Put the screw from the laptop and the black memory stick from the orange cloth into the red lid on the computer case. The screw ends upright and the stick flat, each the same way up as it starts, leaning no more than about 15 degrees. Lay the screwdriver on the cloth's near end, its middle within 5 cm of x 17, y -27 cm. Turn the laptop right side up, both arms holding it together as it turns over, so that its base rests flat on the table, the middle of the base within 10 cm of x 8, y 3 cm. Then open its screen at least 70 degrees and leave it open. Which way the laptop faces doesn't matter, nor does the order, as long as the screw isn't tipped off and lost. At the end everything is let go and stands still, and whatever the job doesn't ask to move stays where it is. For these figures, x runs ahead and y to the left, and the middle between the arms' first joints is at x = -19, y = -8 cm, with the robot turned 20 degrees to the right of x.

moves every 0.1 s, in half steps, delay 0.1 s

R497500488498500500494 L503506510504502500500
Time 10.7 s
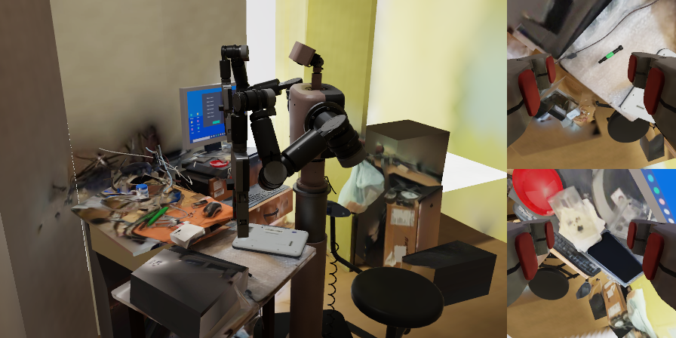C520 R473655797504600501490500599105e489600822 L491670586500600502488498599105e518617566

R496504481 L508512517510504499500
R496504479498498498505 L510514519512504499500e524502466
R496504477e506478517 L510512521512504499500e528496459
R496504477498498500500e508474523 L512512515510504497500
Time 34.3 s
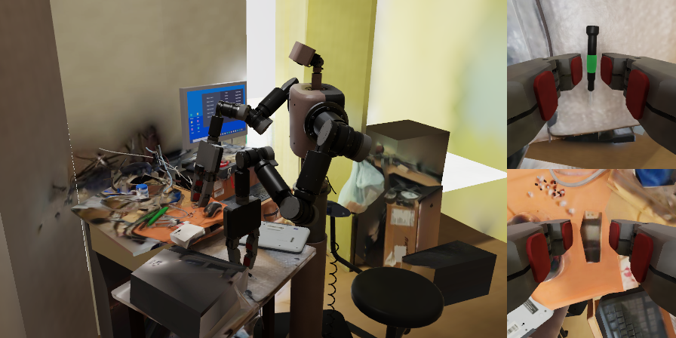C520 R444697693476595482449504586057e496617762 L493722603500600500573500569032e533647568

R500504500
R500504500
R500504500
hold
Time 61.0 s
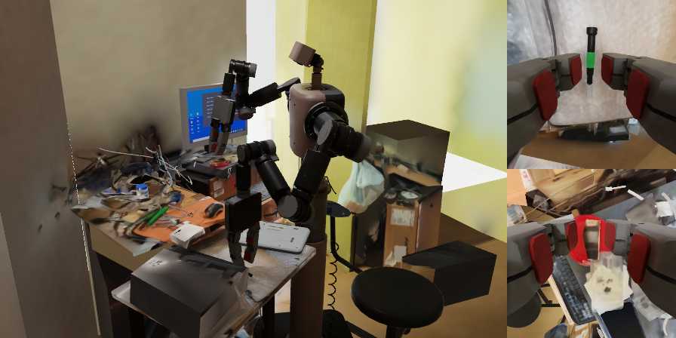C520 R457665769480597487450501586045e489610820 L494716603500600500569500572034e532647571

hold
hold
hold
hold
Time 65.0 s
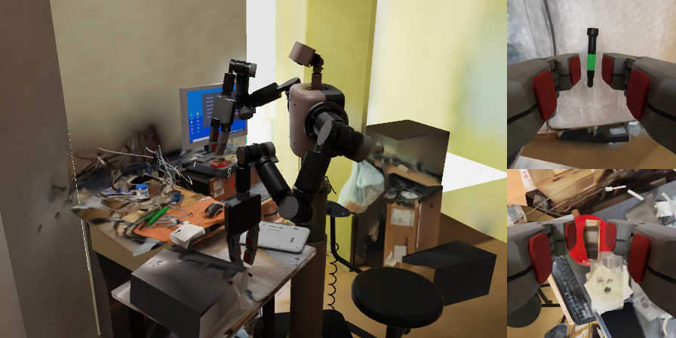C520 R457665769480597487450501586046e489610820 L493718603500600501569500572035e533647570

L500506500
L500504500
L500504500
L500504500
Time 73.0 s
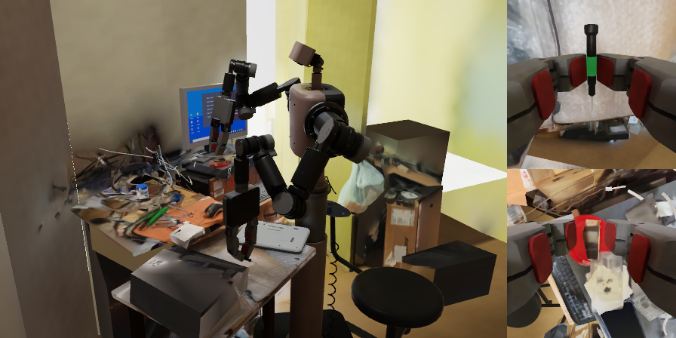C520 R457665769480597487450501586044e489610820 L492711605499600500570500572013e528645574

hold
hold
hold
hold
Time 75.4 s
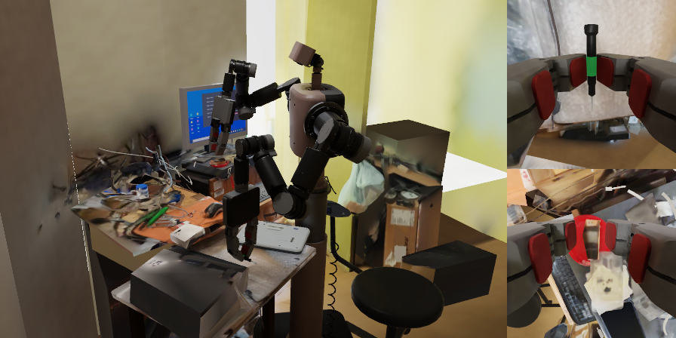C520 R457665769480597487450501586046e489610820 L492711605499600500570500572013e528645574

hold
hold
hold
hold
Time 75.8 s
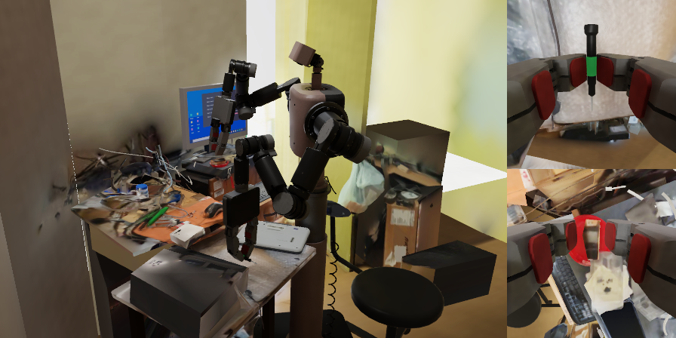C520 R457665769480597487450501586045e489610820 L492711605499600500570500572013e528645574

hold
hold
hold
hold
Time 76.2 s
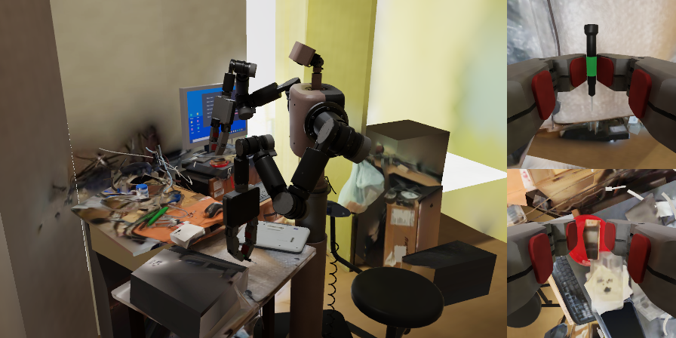C520 R457665769480597487450501586045e489610820 L492711605499600500570500572013e528645574

hold
L497496510
L494490519
L492486523504500500500
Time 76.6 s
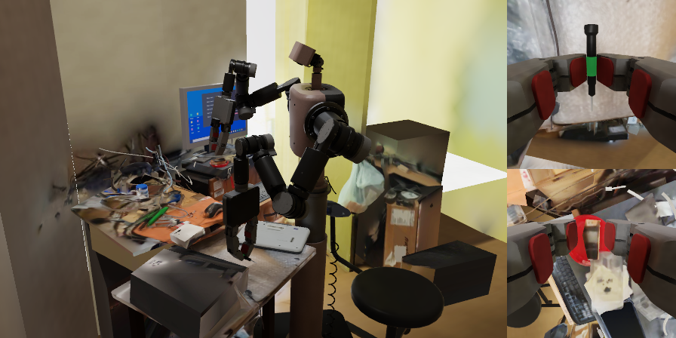C520 R457665769480597487450501586043e489610820 L492711605500600501569500572013e528645574

L492486523
L492488523502498502500
L492488523504498502500
L494486523
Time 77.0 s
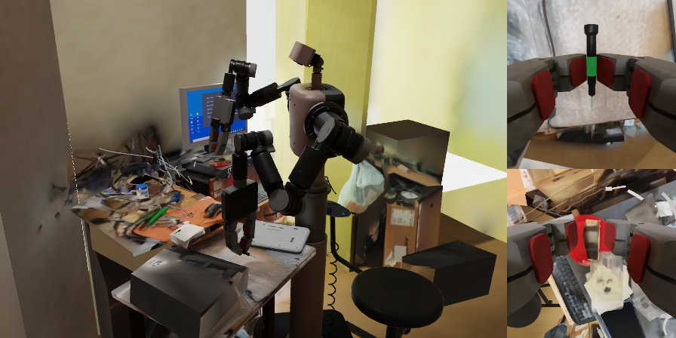C520 R457665769480597487450501586043e489610820 L491709610499600502569499573013e525644577

L494490515
L494490517502498500500
L494488521504498500500
L492488523
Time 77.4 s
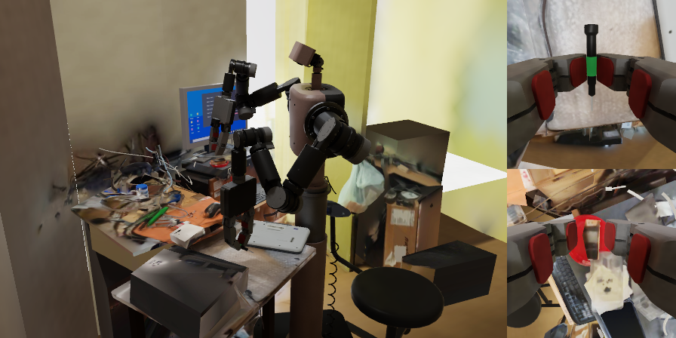C520 R457665769480597487450501586044e489610820 L489706615498600505568498573013e523643580

L492488523502498502500
L494486523
L494486523504500502500
L492486523
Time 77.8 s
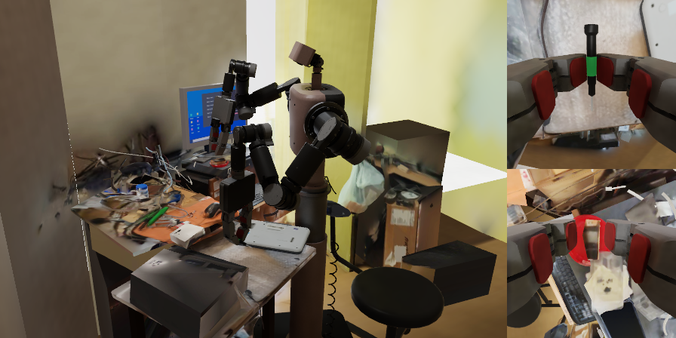C520 R457665769480597487450501586044e489610820 L487703620497600506567497574013e521641583

L494492515
L494492517502498500500
L494488521
L494486521504498500500
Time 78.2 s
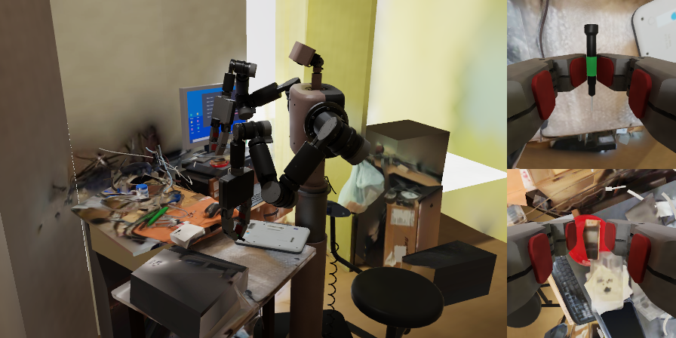C520 R457665769480597487450501586044e489610820 L486701624496600508567496575013e519640586

L492486523
L492488523502500502500
L492486523504500502500
L494486523
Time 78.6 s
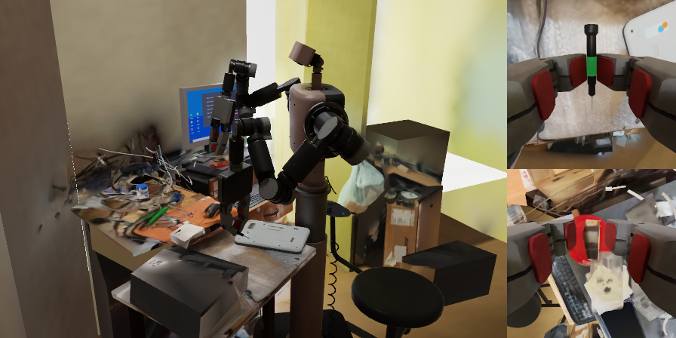C520 R457665769480597487450501586046e489610820 L485698629496599510566495575013e517639588

L494492515502498500500
L494492515
L494488521502498502500
L494486523
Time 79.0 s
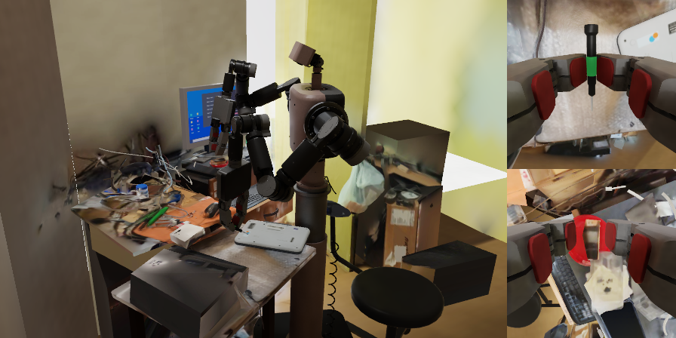C520 R457665769480597487450501586046e489610820 L483696633495599512565494576013e516637591

L494488523504500500500
L492488523
L492486523502498502500
L492486523504498502500
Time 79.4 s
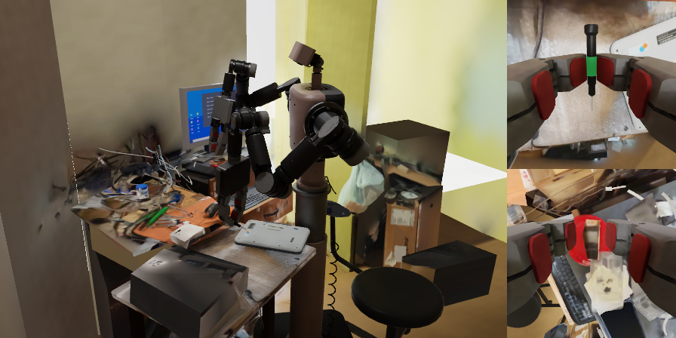C520 R457665769480597487450501586046e489610820 L481693638494599514565493576013e514635594

L496492516
L496492516
L492490521502498502500
L491490525
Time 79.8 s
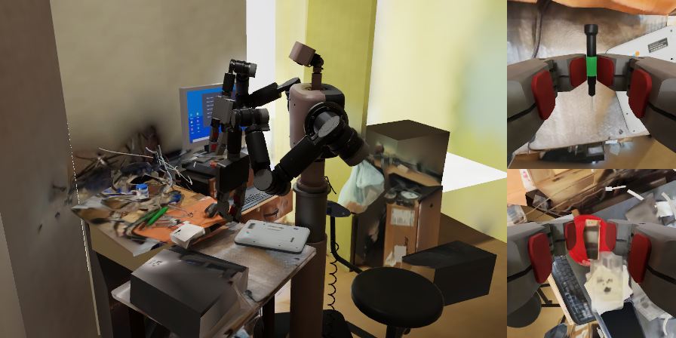C520 R457665769480597487450501586046e489610820 L480691643493598516564492577013e513634596

L493490525504500500500
L494490523
L492490523502498502500
L491488525504498502500
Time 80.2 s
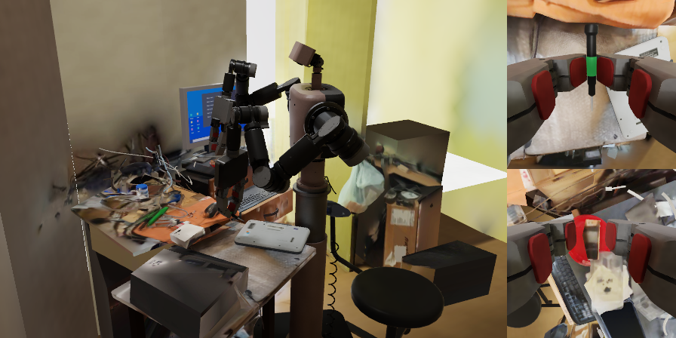C520 R457665769480597487450501586047e489610820 L479689647492598518563491577013e512632599

L496492516
L494496515
L492496523502500502500
L491494525504500504500
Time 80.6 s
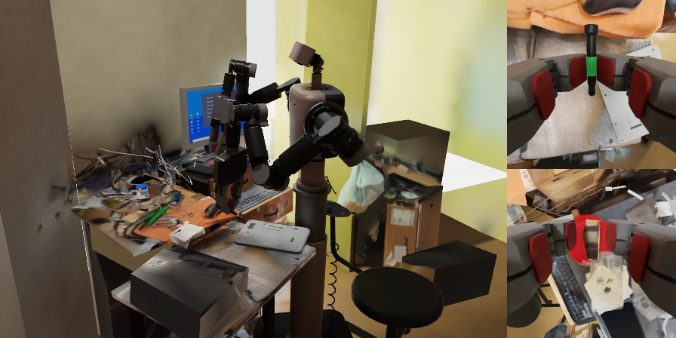C520 R457665769480597487450501586046e489610820 L477687652491598519563490577013e512631601

L493494525
L493496525502500502500
L493496525
L493494525504500502500
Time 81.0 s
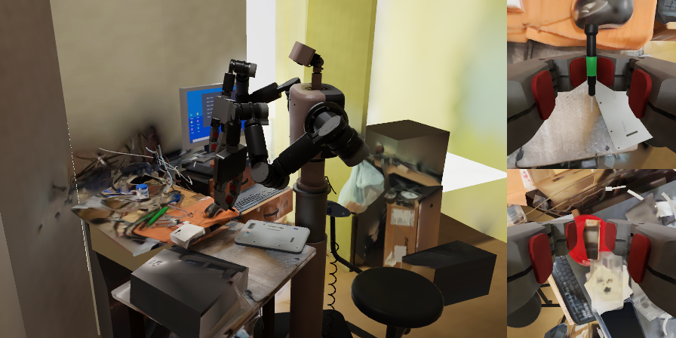C520 R457665769480597487450501586046e489610820 L475686658489597522563490577013e511630604

L494494517
L494500517
L492500523502500502500
L493500525
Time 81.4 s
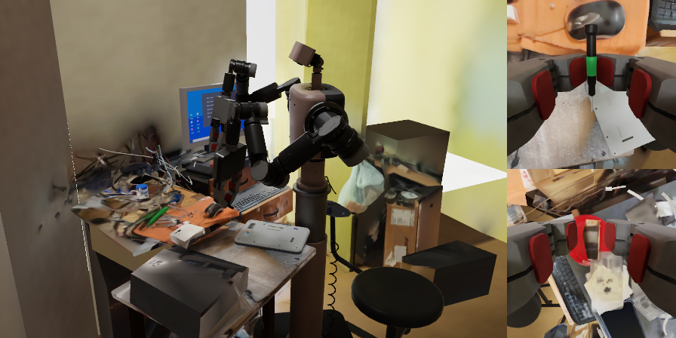C520 R457665769480597487450501586044e489610820 L474685662488597523563490577013e511630606

L493500525502502502500
L491500525504502502500
L493500525
L493500525502500502500
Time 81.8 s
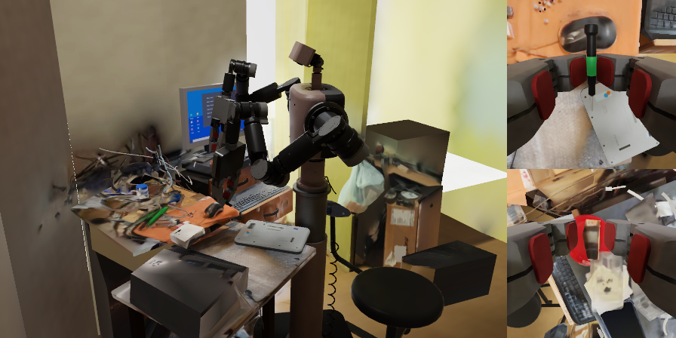C520 R457665769480597487450501586045e489610820 L472685669486596526564489576013e511629608

L494500517
L496502518502502502500
L494502523504502504500
L493504525
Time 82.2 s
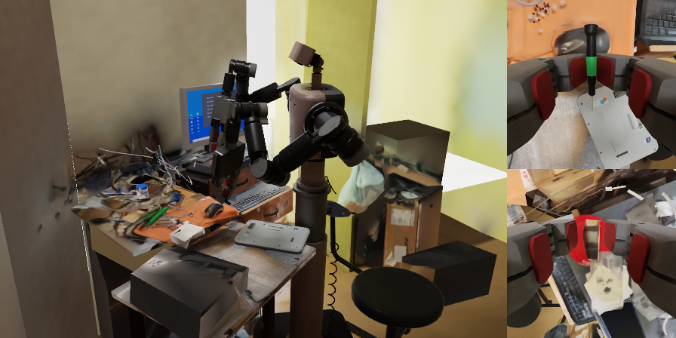C520 R457665769480597487450501586044e489610820 L471685673484595527564489576013e511629610

L493506525502502502500
L493504525
L493504525502502502500
L493502525504502504500e500500500
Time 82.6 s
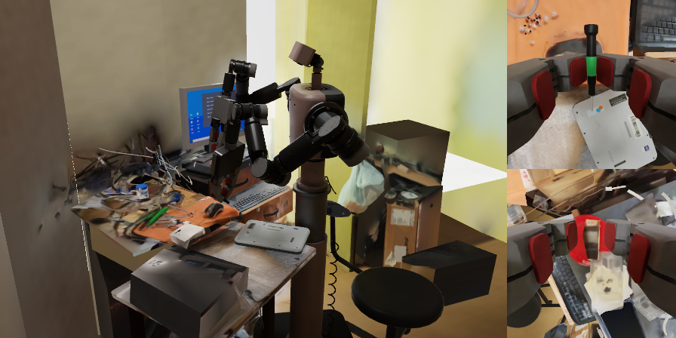C520 R457665769480597487450501586044e489610820 L469686679483594529565489575013e512629612

L496502516
L494504515
L492504523502500502500
L493504525504502504500
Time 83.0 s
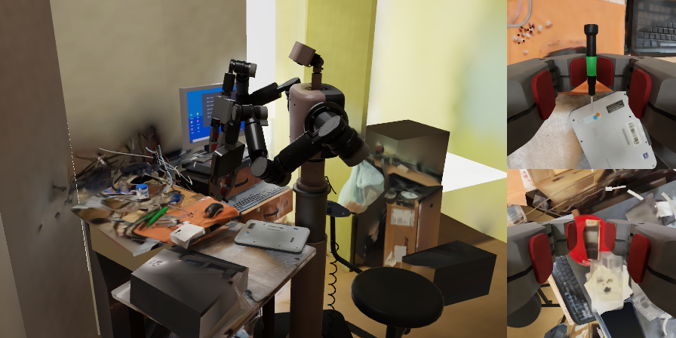C520 R457665769480597487450501586044e489610820 L468687683482593530566489574013e512629613

L493504525
L493506525502502502500
L493504525
L494504523502500502500
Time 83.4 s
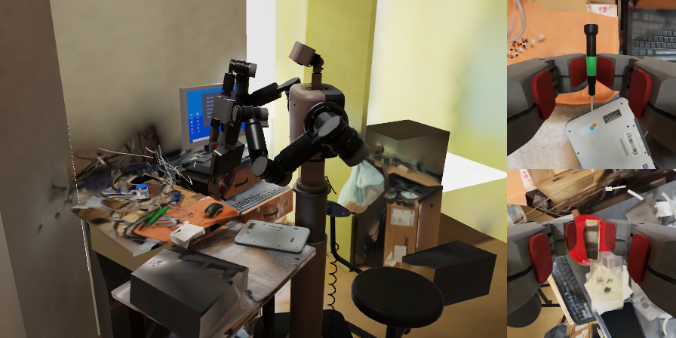C520 R457665769480597487450501586044e489610820 L466687689479592533567489573013e512630615

L496502518
L496502516502502502500
L494502517
L496504516502500502500
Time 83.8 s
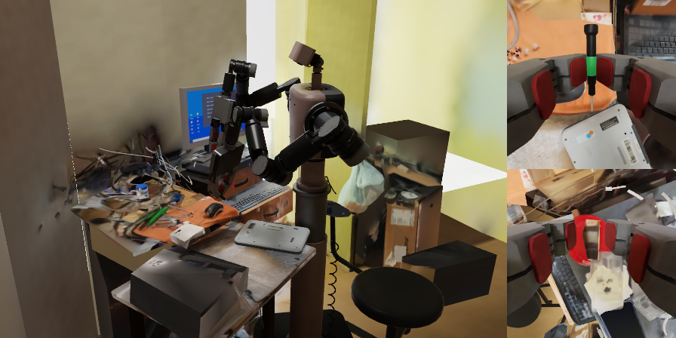C520 R457665769480597487450501586046e489610820 L465687693478591534568489573013e512630617

L496502516
L497502512500502502500
L497502512
L497502512
